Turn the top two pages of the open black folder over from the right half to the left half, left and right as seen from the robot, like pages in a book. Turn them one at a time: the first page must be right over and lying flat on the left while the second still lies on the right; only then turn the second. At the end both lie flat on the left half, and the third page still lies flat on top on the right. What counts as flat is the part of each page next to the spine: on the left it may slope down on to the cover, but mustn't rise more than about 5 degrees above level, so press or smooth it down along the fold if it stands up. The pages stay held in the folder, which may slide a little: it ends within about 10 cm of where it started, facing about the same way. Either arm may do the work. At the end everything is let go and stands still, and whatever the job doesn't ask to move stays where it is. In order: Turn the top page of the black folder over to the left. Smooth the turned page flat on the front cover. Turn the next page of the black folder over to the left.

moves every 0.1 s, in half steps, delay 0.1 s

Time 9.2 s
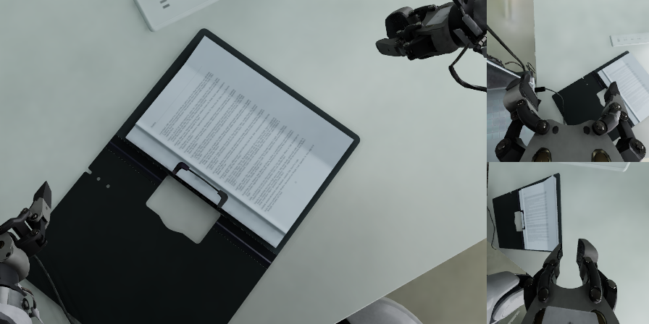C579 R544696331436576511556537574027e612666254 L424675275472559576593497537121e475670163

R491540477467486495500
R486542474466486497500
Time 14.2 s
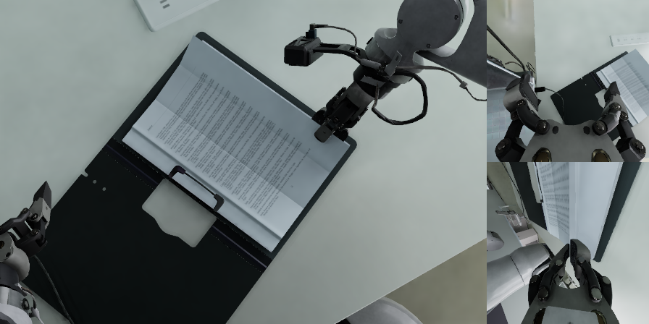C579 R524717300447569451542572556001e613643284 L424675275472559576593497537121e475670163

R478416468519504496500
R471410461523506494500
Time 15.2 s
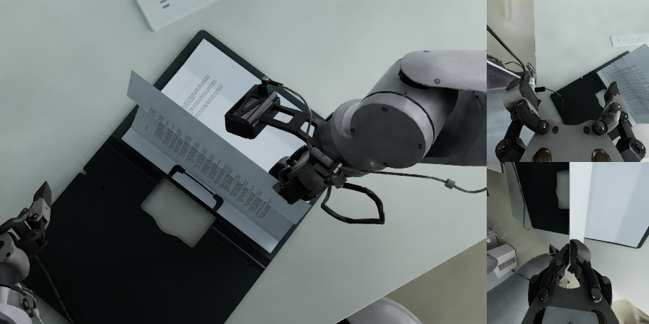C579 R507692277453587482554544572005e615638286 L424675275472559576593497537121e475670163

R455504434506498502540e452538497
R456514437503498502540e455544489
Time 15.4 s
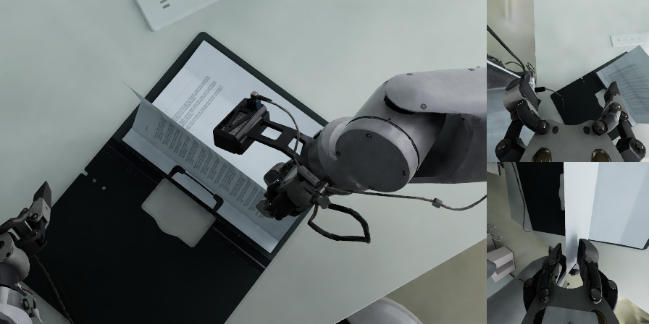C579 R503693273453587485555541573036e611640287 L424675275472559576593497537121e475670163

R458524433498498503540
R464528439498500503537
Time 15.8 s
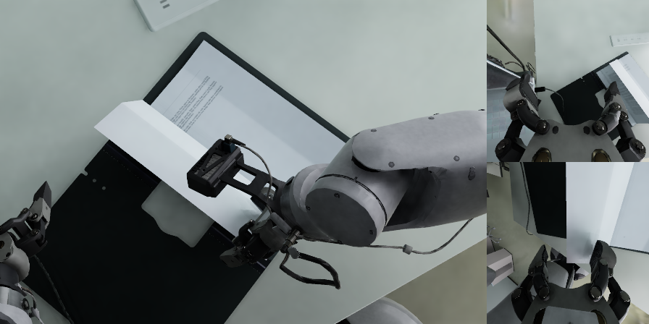C579 R495697262451586487554542573089e603648284 L424675275472559576593497537121e475670163

R469542453
R473556465497502498500
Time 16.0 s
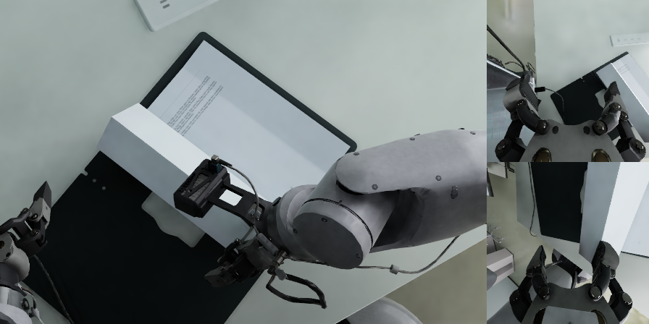C579 R490699256448584486551544574093e600651282 L424675275472559576593497537121e475670163

R472572477495502497500e472542462
R481572492499504494500e481538463
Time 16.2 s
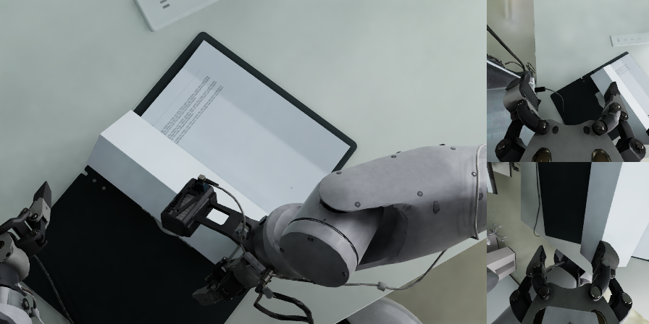C579 R486702250447583483549547574092e596654280 L424675275472559576593497537121e475670163

R484568509499508494500
R473542489494502501500
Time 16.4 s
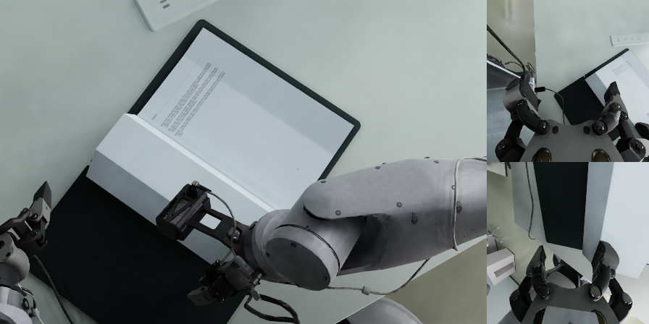C579 R485710251449584484552545572093e594658276 L424675275472559576593497537121e475670163

R473530487495500504500
R481524489
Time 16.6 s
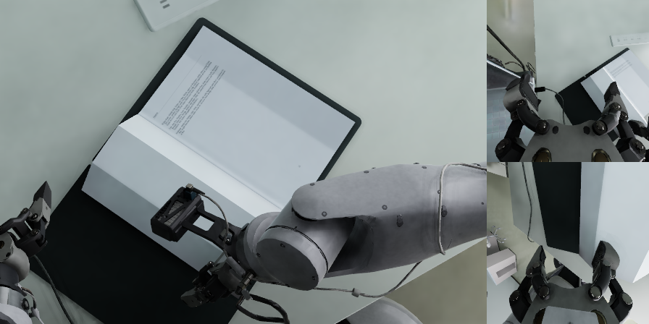C579 R482714250448584483552547572094e593660274 L424675275472559576593497537121e475670163

R482518491496500502500
R482514491
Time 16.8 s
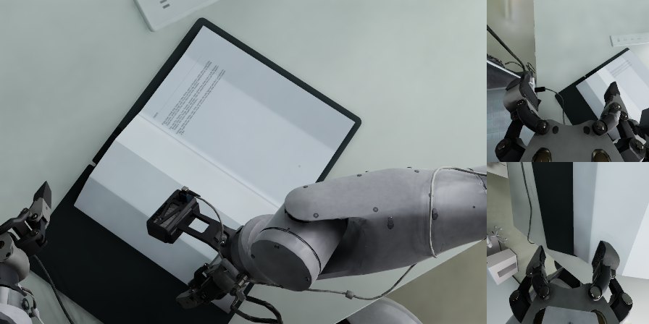C579 R480716249447583482551548571094e591661273 L424675275472559576593497537121e475670163

R487512491497500501500
R487510491e491514482
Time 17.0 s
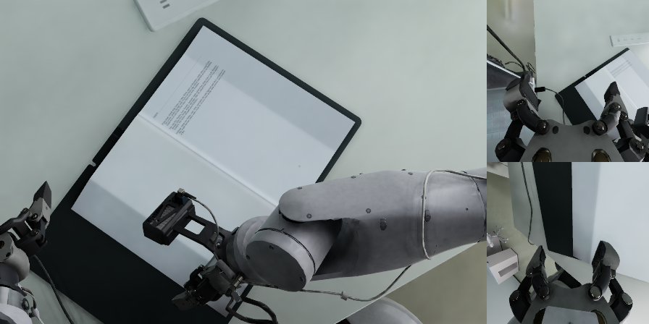C579 R478717249447583482551549571094e590662272 L424675275472559576593497537121e475670163

R488510492497500501500e493514481
R489510491
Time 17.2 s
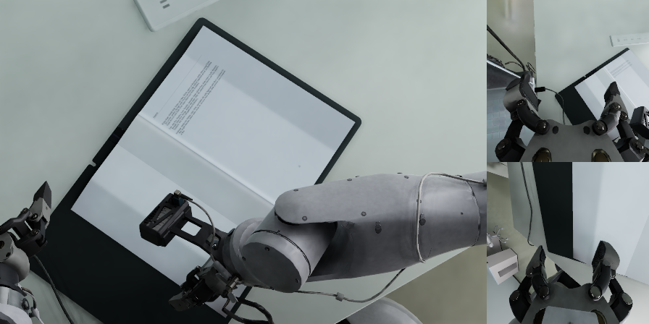C579 R477718248447582481551549571094e589663271 L424675275472559576593497537121e475670163

R490510493496500502500
R492506494
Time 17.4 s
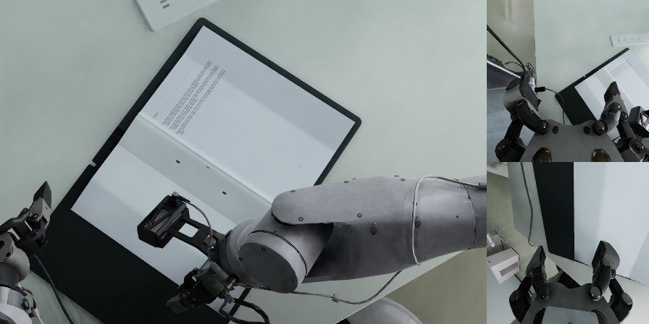C579 R476719247446582480551550570094e589663270 L424675275472559576593497537121e475670163

R497504498
R497500498
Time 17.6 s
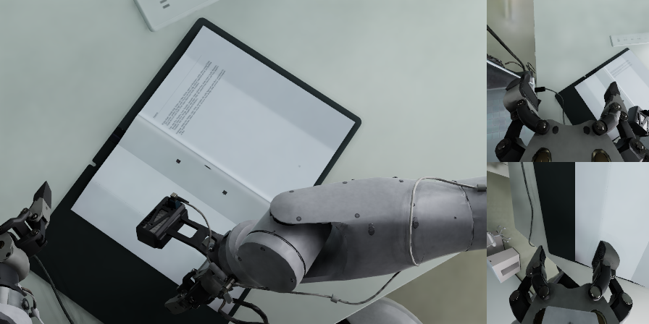C579 R476720247446582480550551570094e588664269 L424675275472559576593497537121e475670163

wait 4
R517492521497500501500
R536484543496498499500
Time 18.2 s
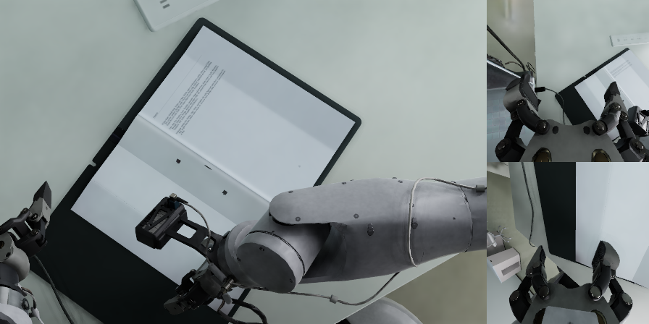C579 R476719247446581479550552570094e589663269 L424675275472559576593497537121e475670163

R537486549497498498500
R536484551497498501500
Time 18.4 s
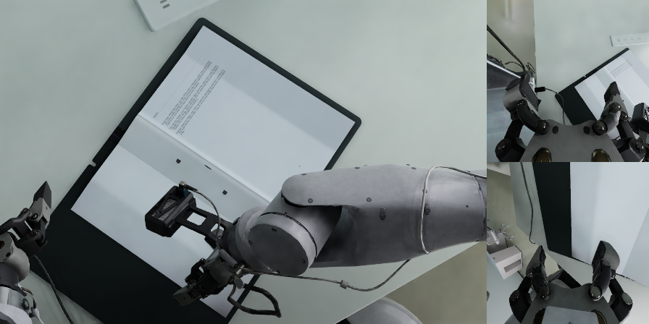C579 R480718251446581477550553569094e592662271 L424675275472559576593497537121e475670163

R542482552496496502500
R541486554
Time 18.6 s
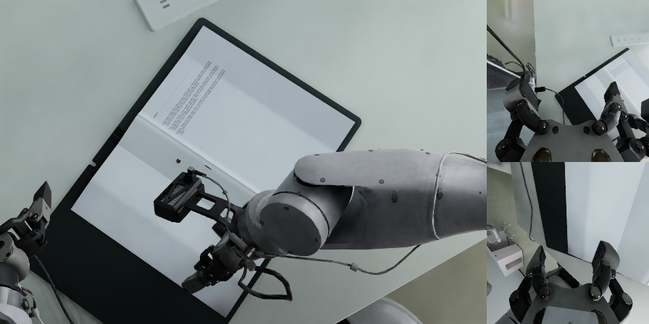C579 R483716255446580474548555569094e596660273 L424675275472559576593497537121e475670163

R543488555497498498500
R545486554494496498500
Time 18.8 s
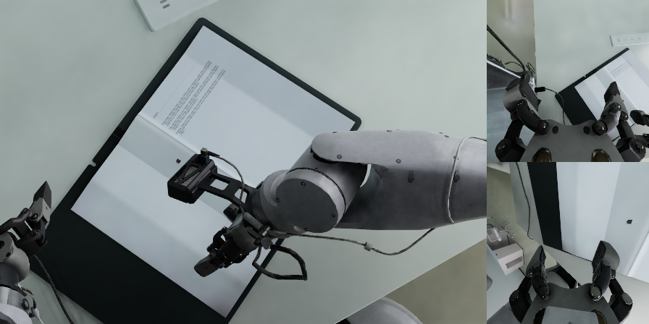C579 R487714260446580473547556568094e600658275 L424675275472559576593497537121e475670163

R545490562497500501500e535484505
R548492558497500501460e536486500
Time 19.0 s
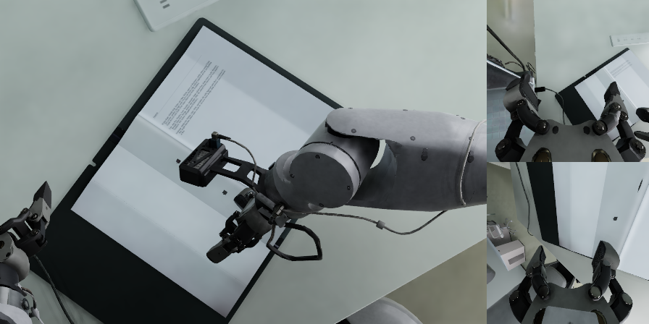C579 R491713265446579470546557568094e603656276 L424675275472559576593497537121e475670163

R551498553494498498460
R552498559494498498460
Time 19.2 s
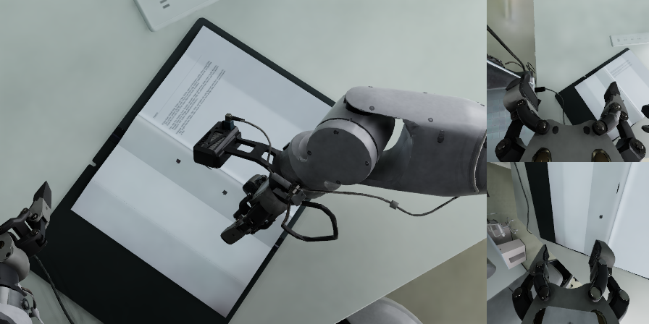C579 R496712270446578468545559567072e607655276 L424675275472559576593497537121e475670163

R553500562496498499463
R554502563496498499476
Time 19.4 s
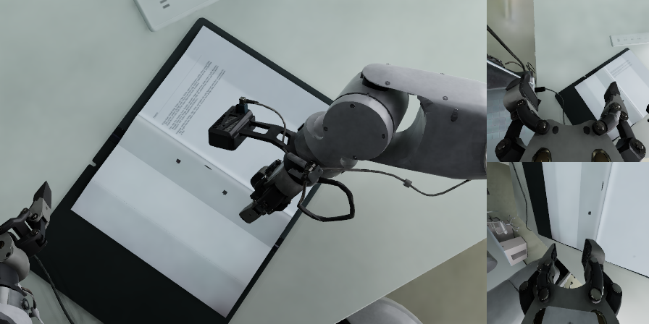C579 R501711275446577465544561566043e610653277 L424675275472559576593497537121e475670163

R555504561494498498489
R534502542
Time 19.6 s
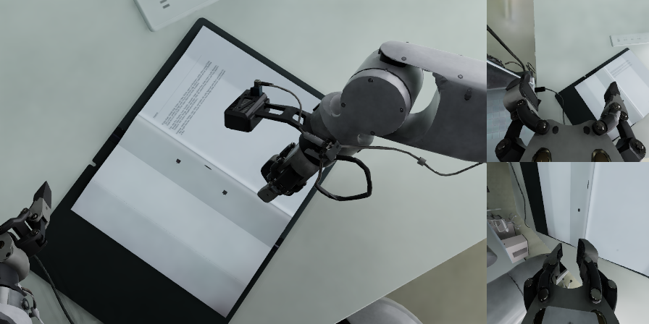C579 R506712281447576463543562566027e612651278 L424675275472559576593497537121e475670163

R533506541498500499500
R542506545494498501500
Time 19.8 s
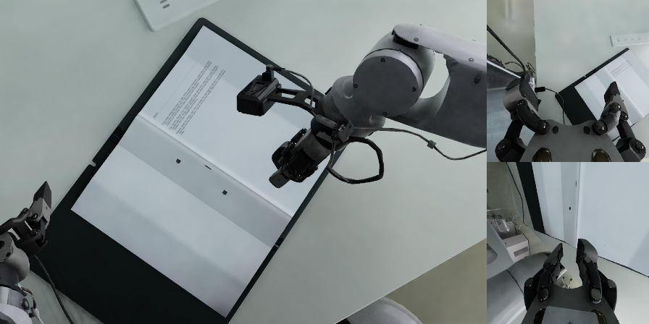C579 R509712285447575462542563565026e613649278 L424675275472559576593497537121e475670163

R555510561494500498500
R535506541
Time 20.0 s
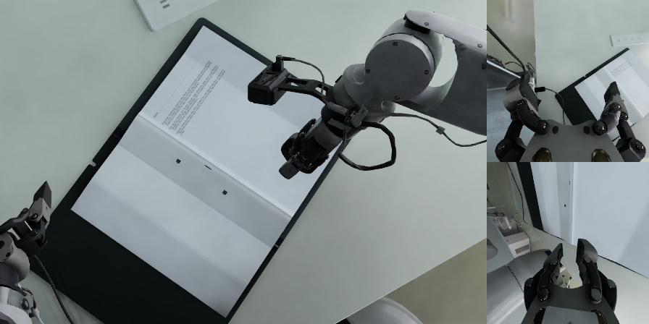C579 R514713289447574459541565564026e614648279 L424675275472559576593497537121e475670163

R532508538497500498500
R540512544493496500500
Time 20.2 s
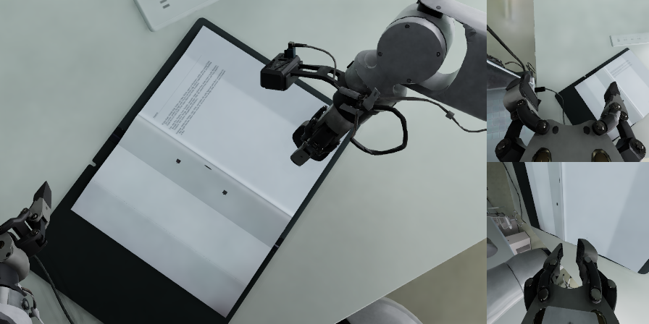C579 R517714293447574458542566563026e615647279 L424675275472559576593497537121e475670163

R549516559493498500500
R529508539
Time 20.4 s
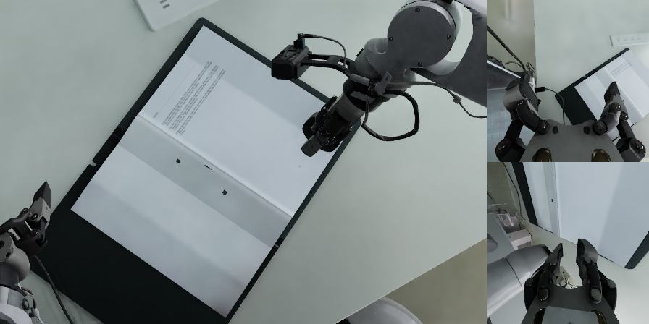C579 R522715298448572455540568562026e614647280 L424675275472559576593497537121e475670163

R528510538496502499500
R534516542
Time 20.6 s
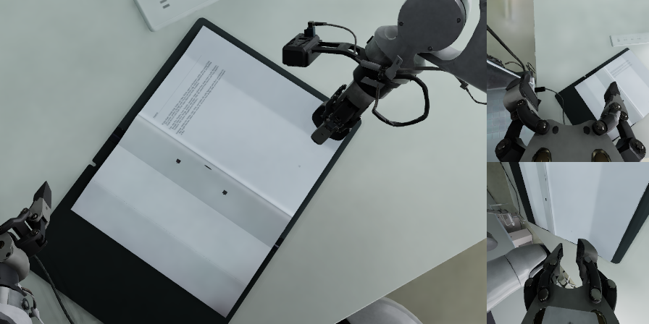C579 R525716302448572454540569561026e613647281 L424675275472559576593497537121e475670163

R539520550496502499500
R526512537e482486519
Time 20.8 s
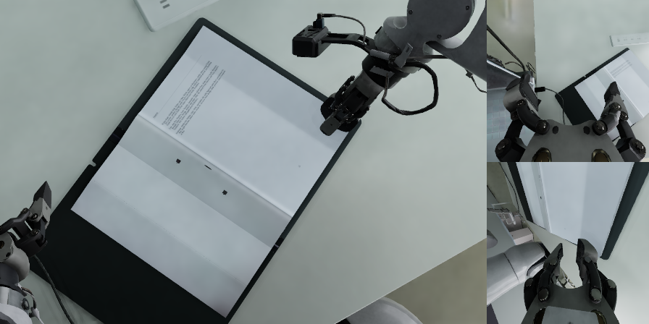C579 R529718306448571453540570560026e611646282 L424675275472559576593497537121e475670163

R518510531e484484520
R517512528
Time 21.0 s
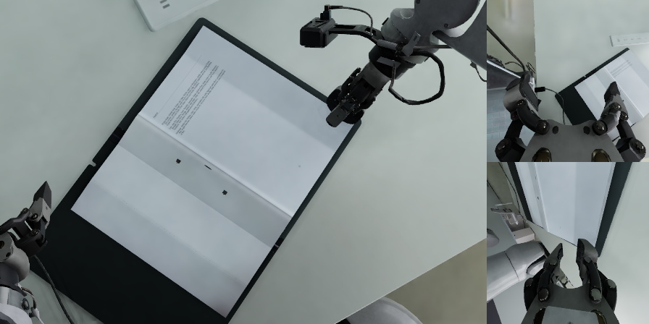C579 R531719309447570452540571558026e610645283 L424675275472559576593497537121e475670163

R515512524498500499500
R509510516
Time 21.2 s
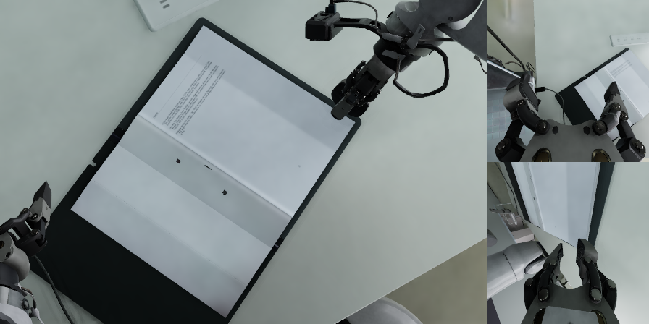C579 R533721312447570452540570559026e608645285 L424675275472559576593497537121e475670163

R507508512
R506506509e490484515
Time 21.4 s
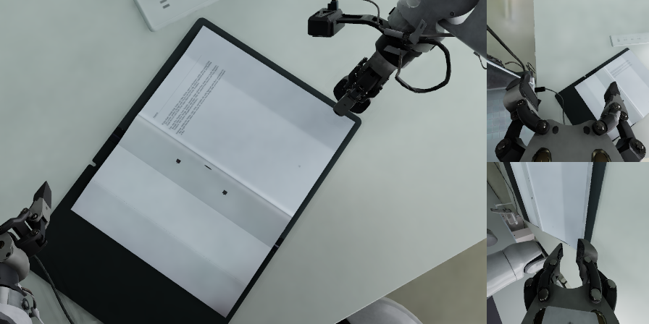C579 R534722314447570452540571558026e606645285 L424675275472559576593497537121e475670163

R508506510e490482515
R513506516
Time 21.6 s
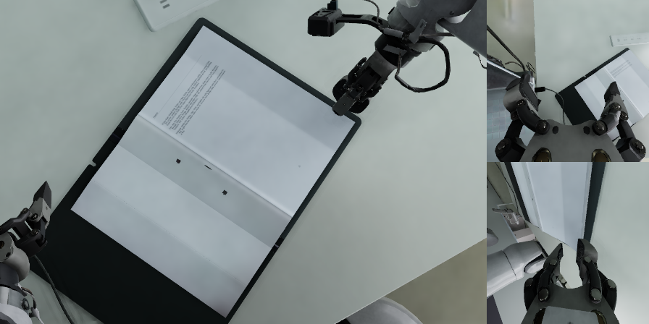C579 R534722314447569451539572558026e605644286 L424675275472559576593497537121e475670163

R510506514500500500500
R503502507
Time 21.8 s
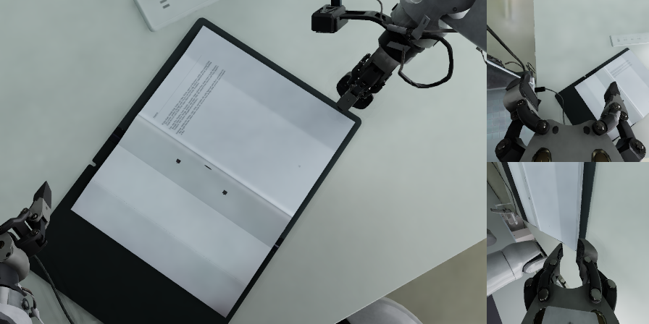C579 R535723316447569451540571558026e605643287 L424675275472559576593497537121e475670163

hold
hold
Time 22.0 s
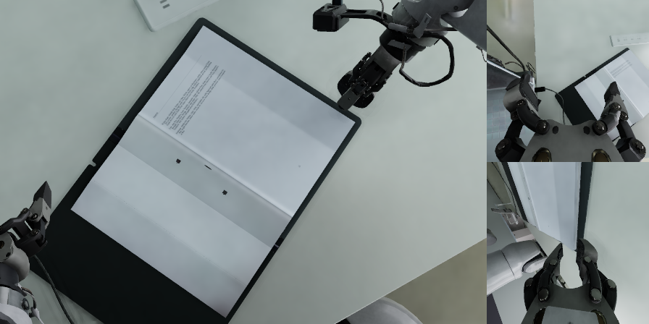C579 R536723316447569451540571558026e604643287 L424675275472559576593497537121e475670163

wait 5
R498508492
R494514484
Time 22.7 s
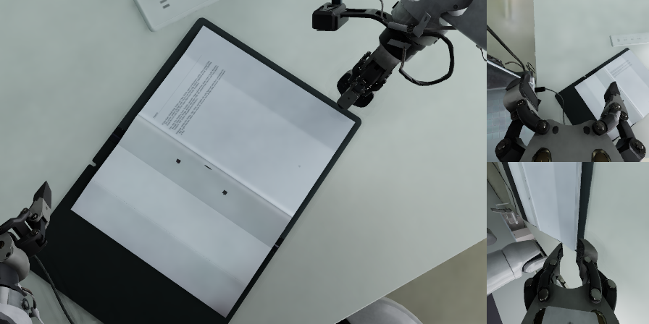C579 R536723316447569451539571558026e604643287 L424675275472559576593497537121e475670163

R495514482
R496512485
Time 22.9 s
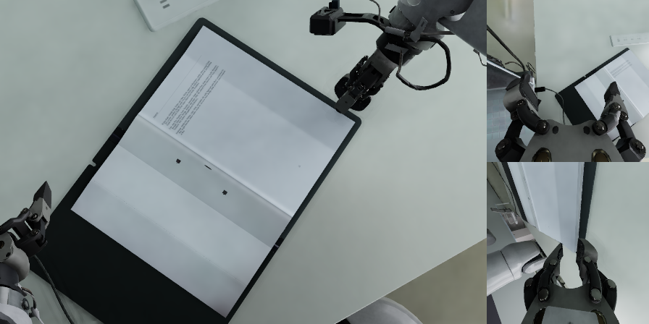C579 R535724315447569451539571558026e604644287 L424675275472559576593497537121e475670163

R497512491
R497512491e501492506
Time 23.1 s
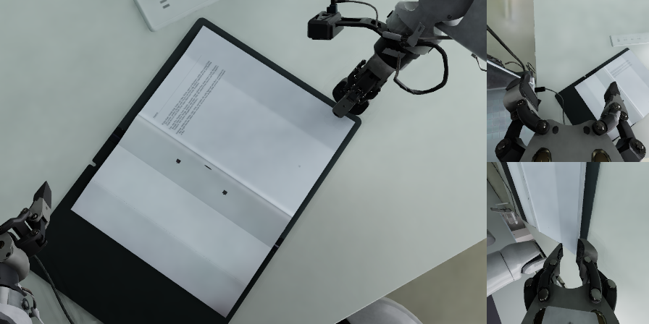C579 R534725314447569451539571558026e604644287 L424675275472559576593497537121e475670163

R495510489e501490506
R501506496
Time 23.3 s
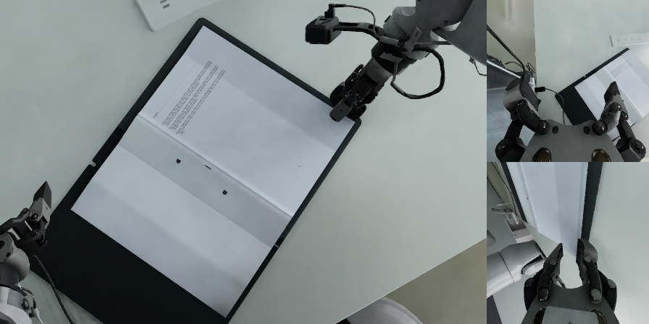C579 R533727312447569451539572558026e604644287 L424675275472559576593497537121e475670163

R496502495
R494500491
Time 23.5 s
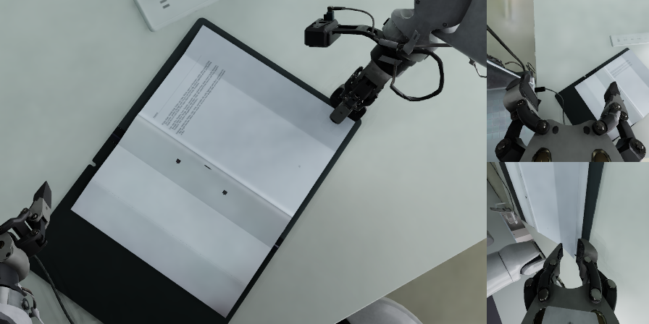C579 R533727312447569451539571558026e604643287 L424675275472559576593497537121e475670163

R493498488
R496498488
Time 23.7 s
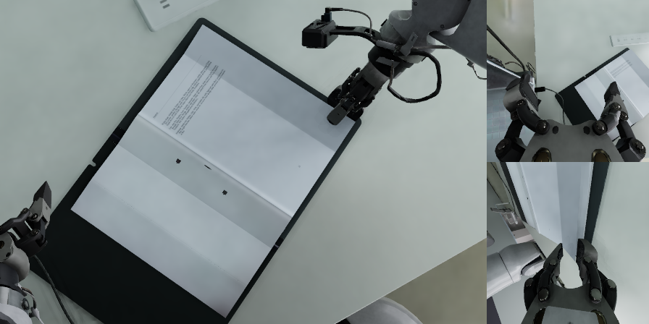C579 R532727311447569451539571558026e605643287 L424675275472559576593497537121e475670163

R498498492
R502502497
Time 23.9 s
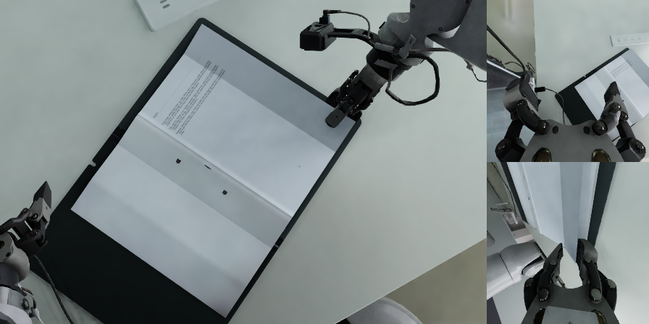C579 R531726310447569451539571558026e605643287 L424675275472559576593497537121e475670163

R503504499
R503504499
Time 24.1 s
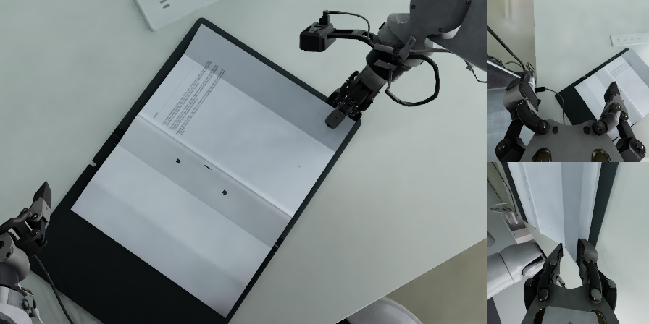C579 R531726309447569451539571558026e606643287 L424675275472559576593497537121e475670163

hold
hold
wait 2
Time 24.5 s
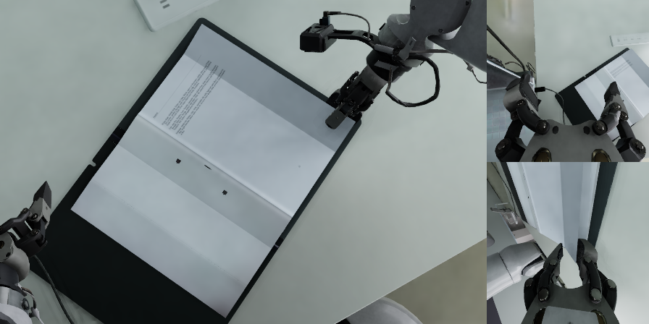C579 R532726309447569451539571558026e606643287 L424675275472559576593497537121e475670163

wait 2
R494490491500500500474
R488478482501500498474
